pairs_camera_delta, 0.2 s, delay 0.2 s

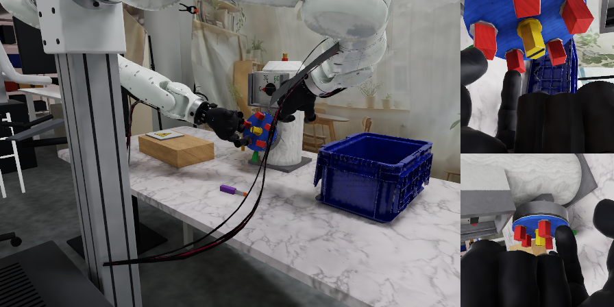R 192 -97 890, 37 65 66, 77 19 -61, 27, tips -16 -138 197, -5 -168 191, -30 -138 94, -13 -136 83, 2 -128 80. L 39 -51 1016, 55 41 73, 77 9 -63, 26, tips -33 150 185, -22 173 181, -29 139 86, -18 136 76, 1 130 70. Camera 371, 0 -96 -29

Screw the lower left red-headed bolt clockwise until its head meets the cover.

R: grip=+3 thumb thumb_x=+0 thumb_y=+0 thumb_z=+0 index index_x=+0 index_y=+0 index_z=+0 | L: position x=-5 y=+6 z=+6 rotation rx=-23.9 ry=-5.5 rz=-29.3 grip=+3 thumb thumb_x=+1 thumb_y=+1 thumb_z=+0 index index_x=+0 index_y=-1 index_z=+0
